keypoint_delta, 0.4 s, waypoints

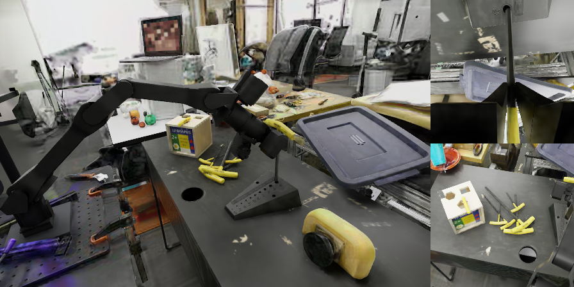R 150 297 583, 71 67 23, -30 0 95, 7. Camera 464, -3 43 90, 100 8 0

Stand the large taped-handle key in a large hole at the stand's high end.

R502506500499499506503499493
